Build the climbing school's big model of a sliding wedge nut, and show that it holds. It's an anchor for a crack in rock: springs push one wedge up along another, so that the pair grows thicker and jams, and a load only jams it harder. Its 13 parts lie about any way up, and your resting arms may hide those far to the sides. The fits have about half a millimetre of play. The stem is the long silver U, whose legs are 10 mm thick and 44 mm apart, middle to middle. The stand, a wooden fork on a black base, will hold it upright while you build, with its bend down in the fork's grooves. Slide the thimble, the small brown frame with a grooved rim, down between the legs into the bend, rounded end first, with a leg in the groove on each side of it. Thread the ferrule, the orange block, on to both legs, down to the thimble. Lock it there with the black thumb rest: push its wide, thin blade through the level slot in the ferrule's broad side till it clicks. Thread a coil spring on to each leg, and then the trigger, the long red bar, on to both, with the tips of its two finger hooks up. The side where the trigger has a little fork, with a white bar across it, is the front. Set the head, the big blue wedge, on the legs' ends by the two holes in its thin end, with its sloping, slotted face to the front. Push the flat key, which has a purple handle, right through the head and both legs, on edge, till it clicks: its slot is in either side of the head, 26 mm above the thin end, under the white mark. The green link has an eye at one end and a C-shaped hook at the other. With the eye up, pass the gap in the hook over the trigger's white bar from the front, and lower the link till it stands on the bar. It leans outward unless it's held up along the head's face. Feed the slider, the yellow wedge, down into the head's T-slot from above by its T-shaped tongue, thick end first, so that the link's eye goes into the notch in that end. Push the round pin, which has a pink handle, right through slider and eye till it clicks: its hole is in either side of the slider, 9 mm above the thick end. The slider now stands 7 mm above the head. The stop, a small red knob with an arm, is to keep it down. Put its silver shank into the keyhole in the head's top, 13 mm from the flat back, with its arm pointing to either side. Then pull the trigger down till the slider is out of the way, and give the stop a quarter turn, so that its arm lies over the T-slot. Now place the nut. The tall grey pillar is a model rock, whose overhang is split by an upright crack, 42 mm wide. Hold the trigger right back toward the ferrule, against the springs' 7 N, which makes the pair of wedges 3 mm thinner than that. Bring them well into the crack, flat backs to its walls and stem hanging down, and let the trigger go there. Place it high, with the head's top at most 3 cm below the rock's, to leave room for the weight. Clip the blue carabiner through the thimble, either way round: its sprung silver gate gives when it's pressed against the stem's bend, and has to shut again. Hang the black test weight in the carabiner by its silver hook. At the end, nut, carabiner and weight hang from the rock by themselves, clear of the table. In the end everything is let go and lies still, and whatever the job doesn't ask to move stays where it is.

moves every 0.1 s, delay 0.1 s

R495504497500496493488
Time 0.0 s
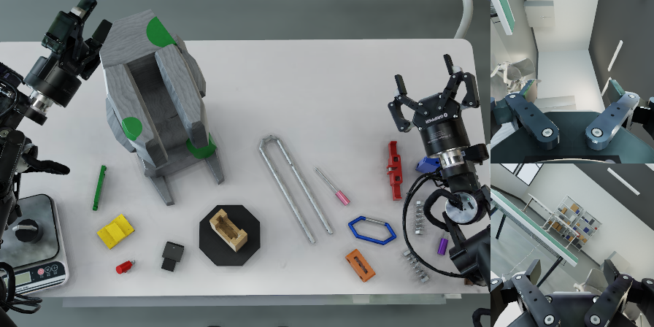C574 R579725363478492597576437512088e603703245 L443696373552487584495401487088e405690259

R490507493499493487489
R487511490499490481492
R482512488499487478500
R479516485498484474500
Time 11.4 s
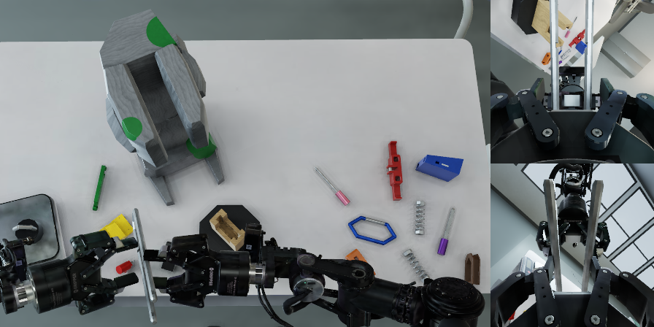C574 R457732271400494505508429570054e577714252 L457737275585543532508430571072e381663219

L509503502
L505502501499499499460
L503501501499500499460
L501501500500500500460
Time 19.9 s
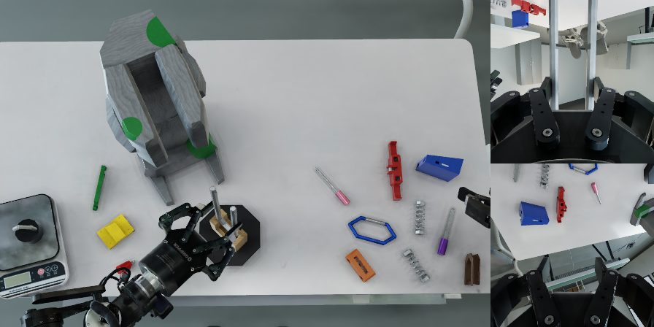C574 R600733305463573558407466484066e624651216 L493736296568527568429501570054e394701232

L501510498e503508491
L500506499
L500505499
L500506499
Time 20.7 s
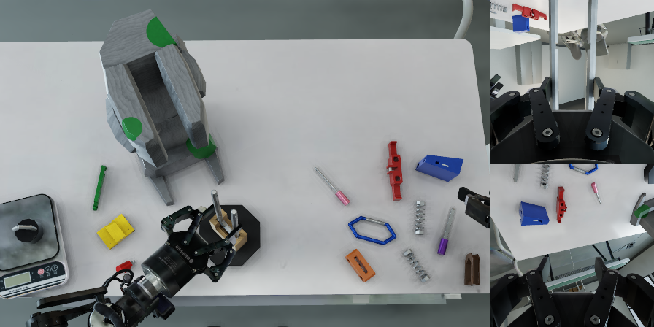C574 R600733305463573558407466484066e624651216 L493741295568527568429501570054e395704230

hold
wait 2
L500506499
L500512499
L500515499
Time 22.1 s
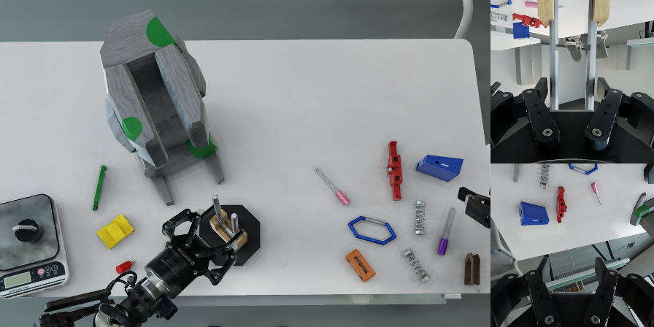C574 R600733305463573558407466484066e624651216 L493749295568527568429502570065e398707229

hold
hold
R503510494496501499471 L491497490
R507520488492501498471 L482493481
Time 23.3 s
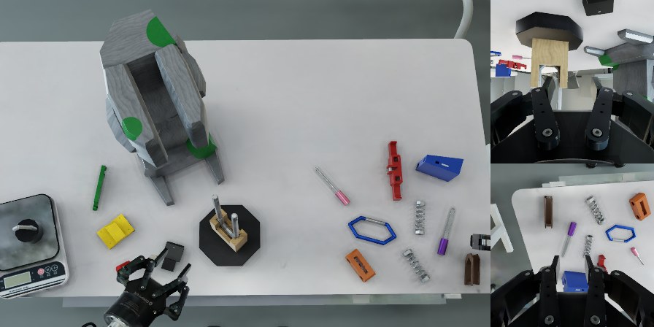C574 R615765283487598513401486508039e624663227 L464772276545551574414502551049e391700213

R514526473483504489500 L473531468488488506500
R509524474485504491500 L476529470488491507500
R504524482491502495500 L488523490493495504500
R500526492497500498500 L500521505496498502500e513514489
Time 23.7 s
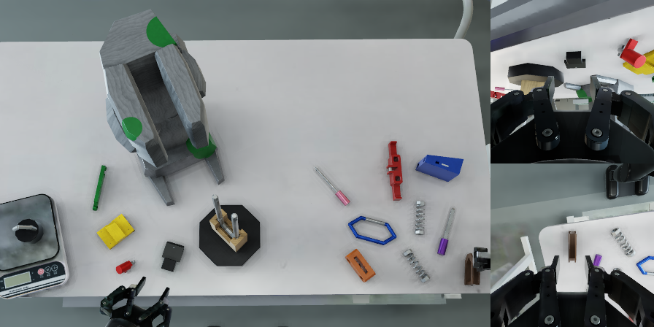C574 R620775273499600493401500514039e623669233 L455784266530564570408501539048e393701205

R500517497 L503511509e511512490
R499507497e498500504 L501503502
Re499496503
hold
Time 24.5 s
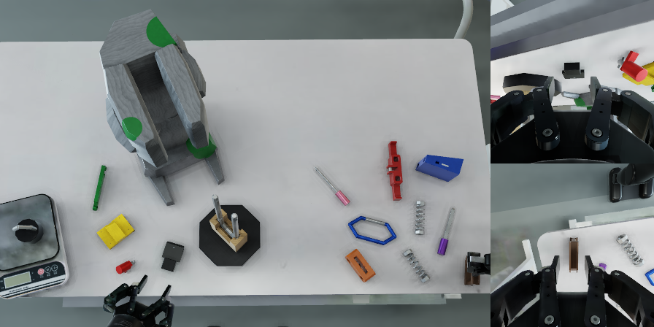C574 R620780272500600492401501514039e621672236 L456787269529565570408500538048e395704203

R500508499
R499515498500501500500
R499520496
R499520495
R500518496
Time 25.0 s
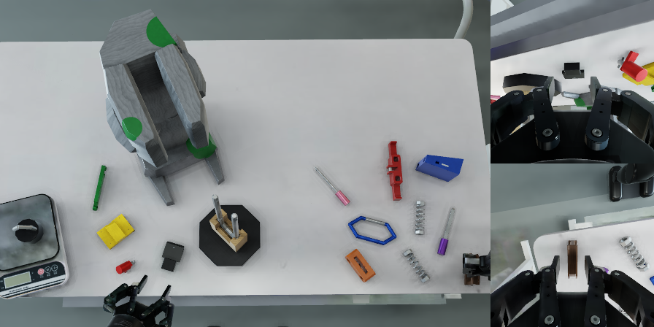C574 R619787272500600492401501515039e620675238 L456787269529565570408500538048e395704203

R500516497
R500512498
R500509498e496502507
R501506499500500500462e497500507
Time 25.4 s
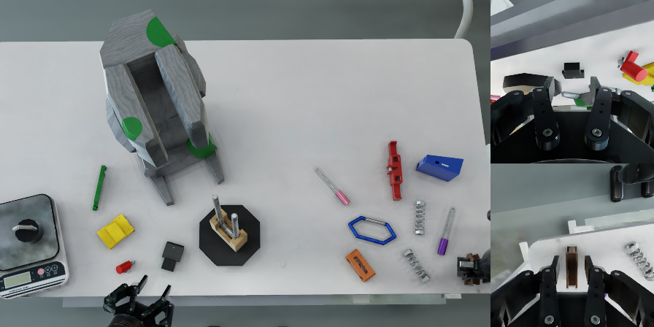C574 R619792270499600492401501515039e619678239 L456787269529565570408500538048e395704203

R501502502500500500462
R501500502500500500474
R501500501500500500484
R500500500500500500484
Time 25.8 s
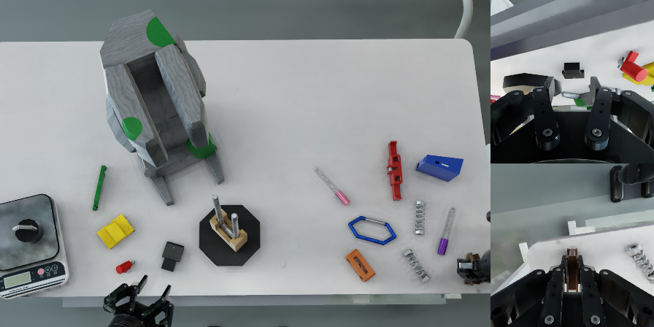C574 R619792271499600492401500515016e619678240 L456787269529565570408500538048e395704203

R500500500500500500484
hold
R500487500
R500474500
R484476496501506507490
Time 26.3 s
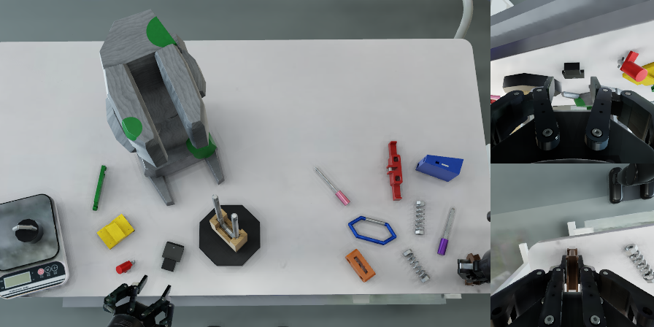C574 R619787270499600491401500515016e620675238 L456787269529565570408500538048e395704203

R467484492502513515490
R452487489502517521490
R445485491502520524490
R441480497503520525490
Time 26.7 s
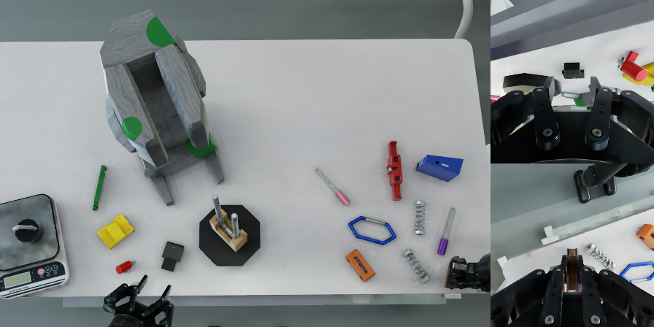C574 R599781268470595498411472536016e623670233 L456787269529565570408500538048e395704203

R443476502504520524490
R445471508504519523490
R446469511503518523490
R448467516503518522490
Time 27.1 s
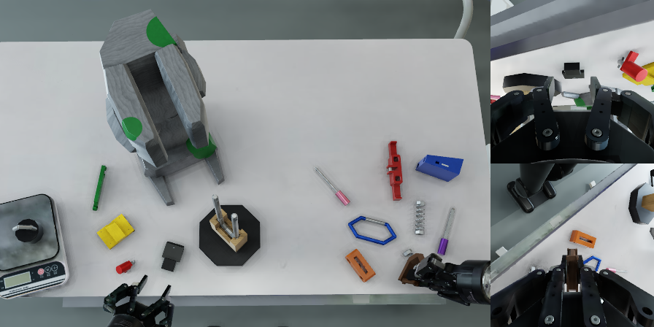C574 R576769272441579517439443555016e624668228 L456787269529565570408500538048e395704203

R449466517503517522490
R451464518503516522490
R451463519502516522490
R450462520501516523490
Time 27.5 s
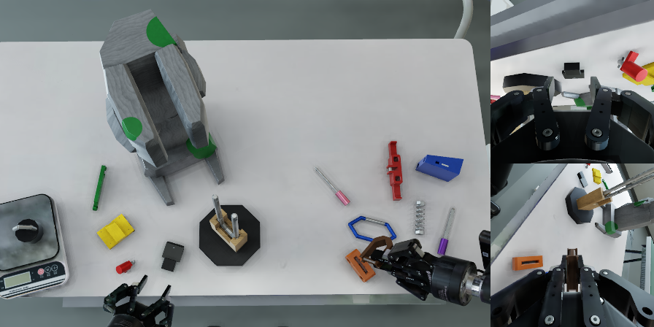C574 R556755280426557537475427563016e625669227 L456787269529565570408500538048e395704203

R451461519500516524490
R451460518498516524490
R451460518496515525490
R451458516495515527490
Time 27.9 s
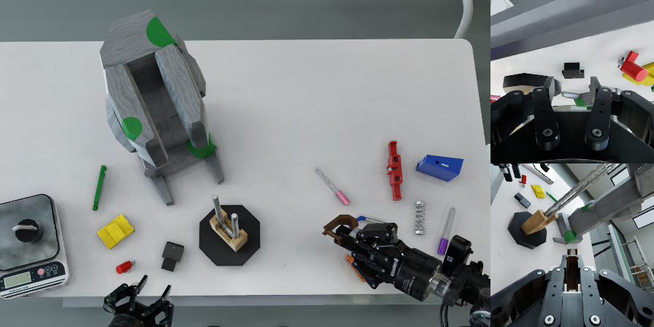C574 R536738289422531554517426566016e623676229 L456787269529565570408500538048e395704203

R452457515493515527490
R451456512490513528490
R450454510488512530490
R452456505487509528490
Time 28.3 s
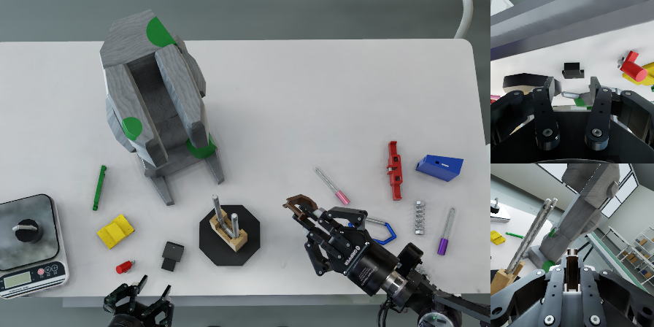C574 R518721296428509569556450566016e617690233 L456787269529565570408500538048e395704203

R454458501487505526490e471549500
R460462498489502523490e470546494
R465466495488501521490
R469471494490499517490
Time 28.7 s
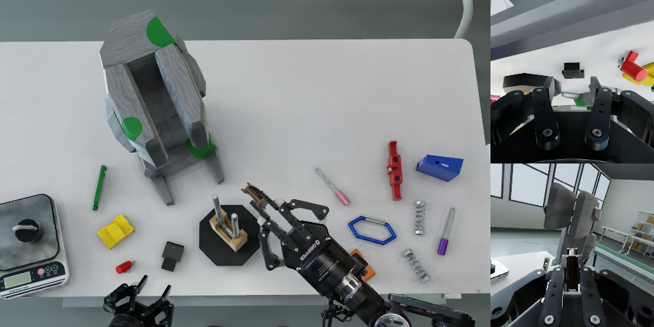C574 R501707296430498572571483568016e606706234 L456787269529565570408500538048e395704203

R472472494493498514490e470529495
R481485495495499509490e476525487
R488496496496499507490
R494501498498499504490
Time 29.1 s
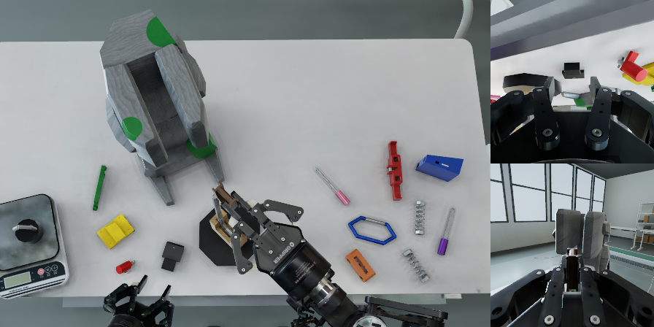C574 R492700294429492570570499571016e597715232 L456787269529565570408500538048e395704203

Re497504495
hold
hold
hold
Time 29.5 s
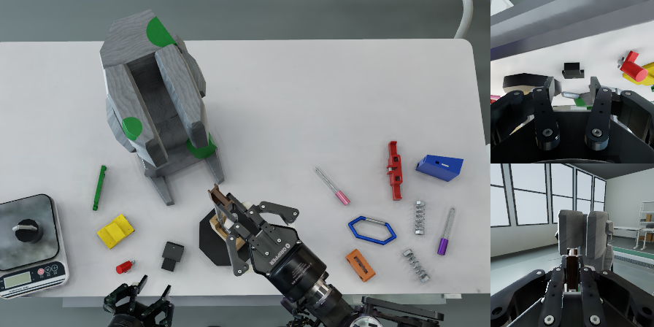C574 R492700293429492570570500571016e596716231 L456787269529565570408500538048e395704203

hold
R502503501500501499490
R503505501500502499490
R502507500e496507486
R500508499e495508484
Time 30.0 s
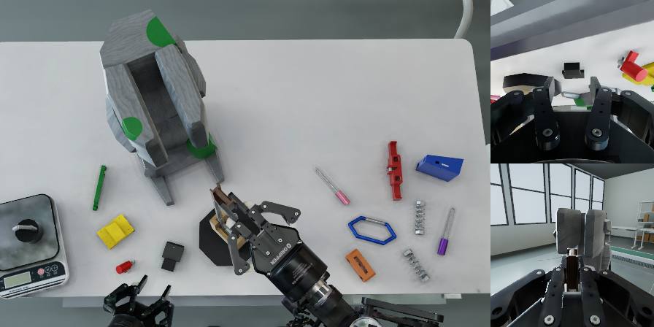C574 R493701294430492571571499570016e596717230 L456787269529565570408500538048e395704203

R501507500
R501506501
R500506501
R500506500
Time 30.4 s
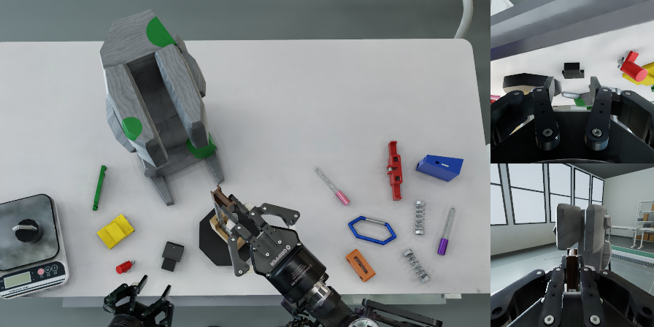C574 R493704294430492571572499570016e595719226 L456787269529565570408500538048e395704203

R500506499e497504490
R500507499e497504489
R501507500
R500506500
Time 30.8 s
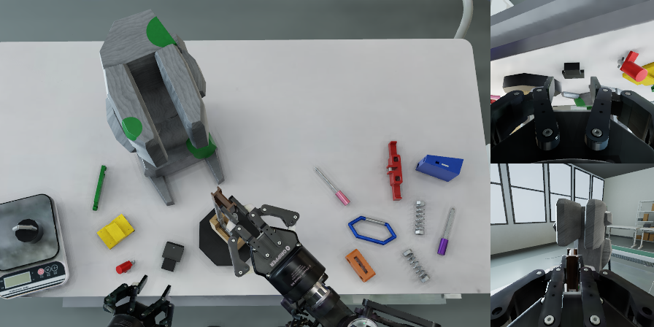C574 R493706294430493571571499570016e594719224 L456787269529565570408500538048e395704203

R500506500
R499506499
R499507499
R499508499
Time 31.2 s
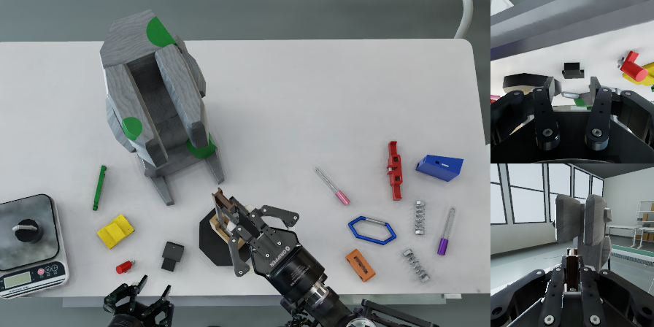C574 R493708294430492571572499570016e594720223 L456787269529565570408500538048e395704203

R500507500
R500503500
hold
hold
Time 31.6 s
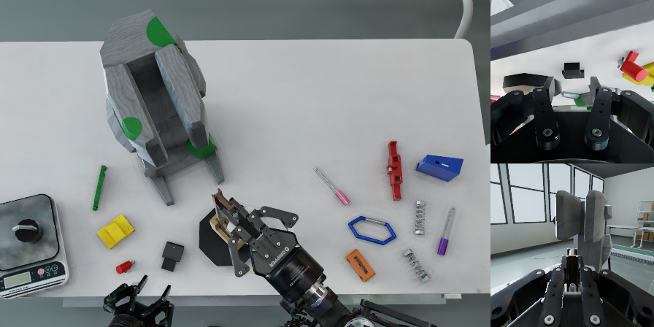C574 R493710294430492571571499570016e594720222 L456787269529565570408500538048e395704203

hold
R500513499
R500525499
R500534499
R500534499
R499534499
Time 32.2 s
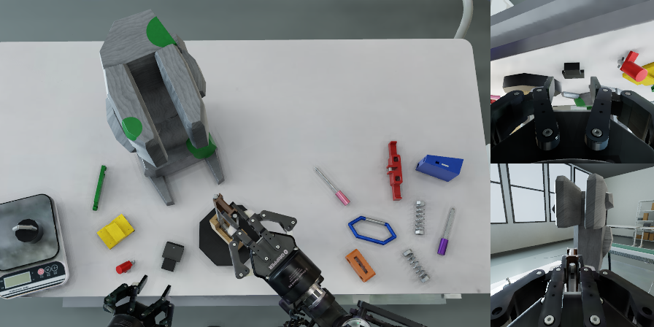C574 R493721294430492571571499570016e593721221 L456787269529565570408500538048e395704203

R499534499
R499534499
R499534499
R499533499
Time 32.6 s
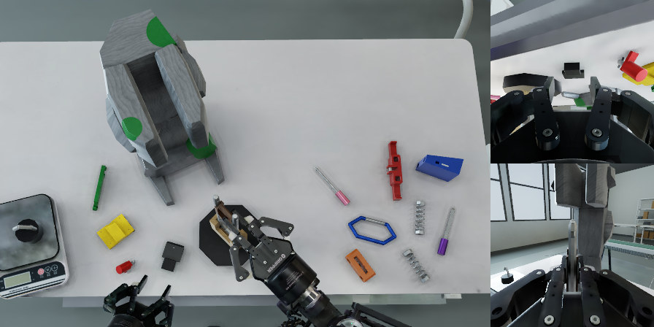C574 R493734294430492571572499570016e590722220 L456787269529565570408500538048e395704203

R499533499
R499533499
R499533499499499500490
R499532499
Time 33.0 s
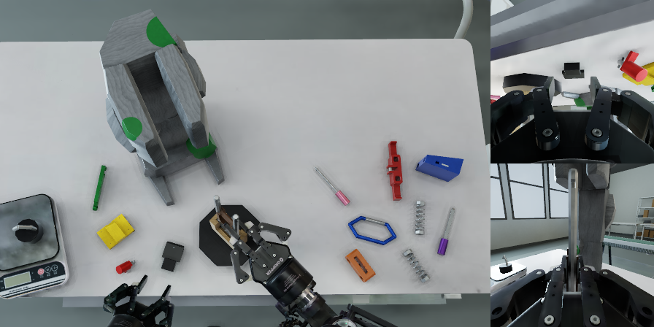C574 R493747293430492571571500570016e585724220 L456787269529565570408500538048e395704203

R499532499
R499529499
R499526499
R499520499
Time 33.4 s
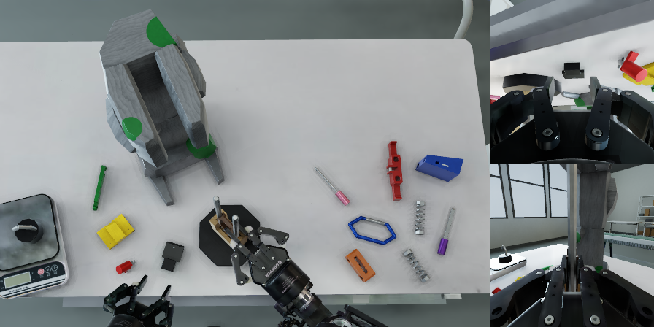C574 R493759293430492571571500570016e579726221 L456787269529565570408500538048e395704203

R499516499
R499510499500500500514
R499505499500500500512
R499502499500499500510
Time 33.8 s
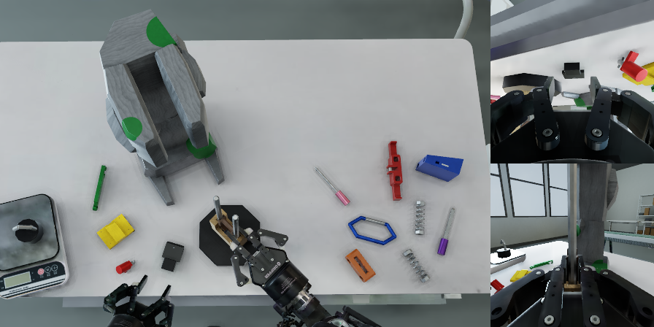C574 R493763293430493571571500570026e576727222 L456787269529565570408500538048e395704203

hold
hold
hold
hold
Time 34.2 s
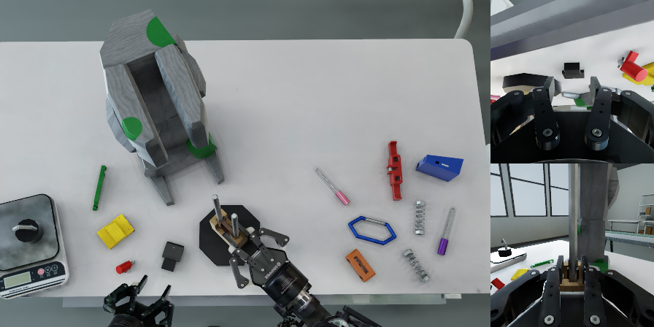C574 R493763293430492571571500571027e577727221 L456787269529565570408500538048e395704203

R508500491
R517502482
R531507481498501497500
R539510484497502495500
R550511488496502492500
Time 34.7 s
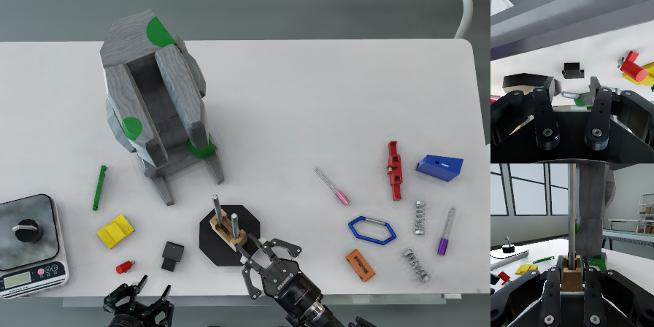C574 R502764286430495571571499570027e586724217 L456787269529565570408500538048e395704203

R557511490494503490500
R562509487491503489523
R562507481488502489523
R561510477485502488515
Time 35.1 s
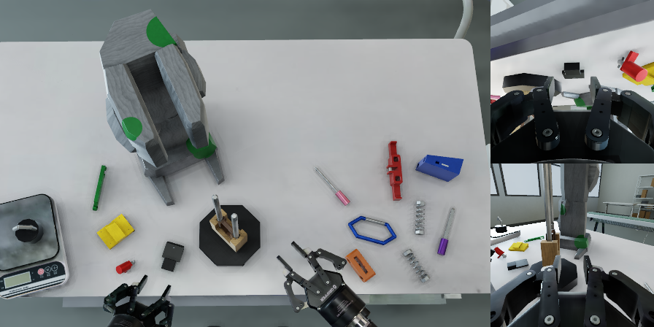C574 R526768281433514573573498568048e603714211 L456787269529565570408500538048e395704203

R559513476483502488500
R556518477481503487500
R555522481482504486500
R550522485484505487500
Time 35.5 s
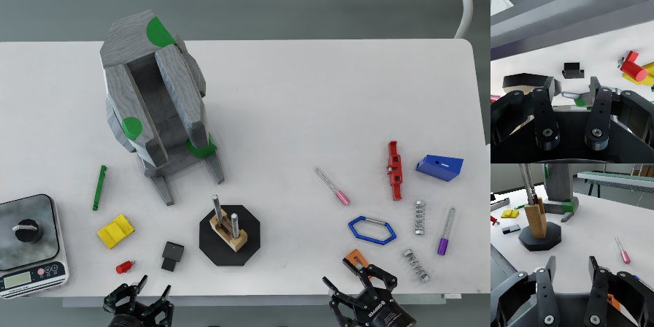C574 R548775272442543569577502564050e616699208 L456787269529565570408500538048e395704203

R546522489486505488500
R540518492489504490500
R537516495491504490500
R518516504495502494500
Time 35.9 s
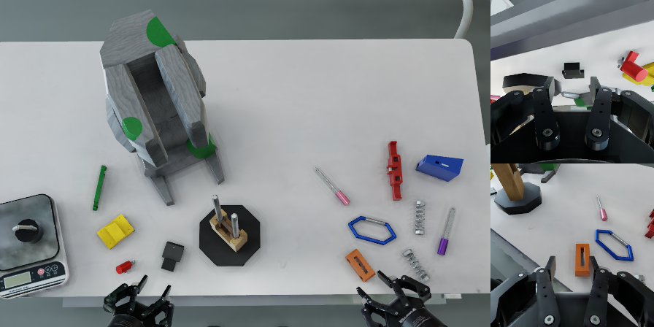C574 R565783268454563563581501558050e620692208 L456787269529565570408500538048e395704203

R500516513
R495509511
R498502505
hold
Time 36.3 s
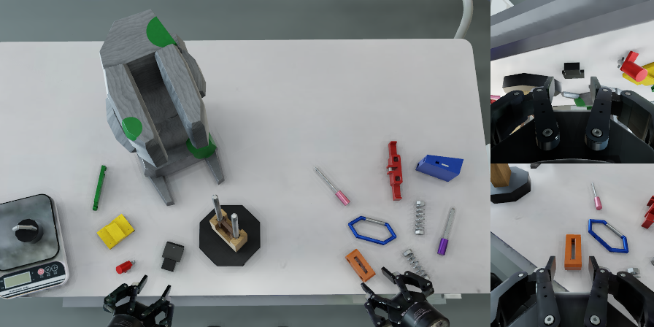C574 R566787271456565562581500558050e619694210 L456787269529565570408500538048e395704203

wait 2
R497505506500501499500
R493510511
R490511514
R491511514501501500500
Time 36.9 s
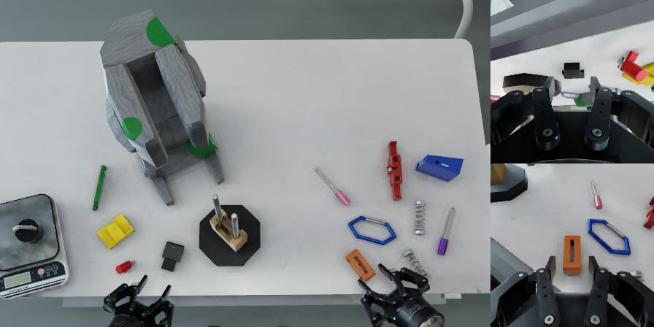C574 R564791274457565562582500557050e618697211 L456787269529565570408500538048e395704203

R492510512
R493510511
R494507508
R495505506
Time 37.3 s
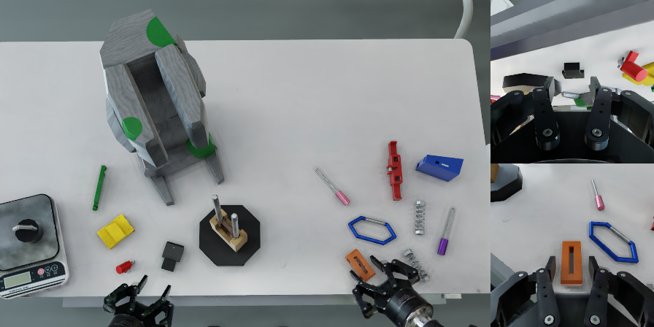C574 R561794279457565563582499557050e615702213 L456787269529565570408500538048e395704203

R497503504500500500460
R499502502500500500460
R500501501500500500462
R500501500500500500472
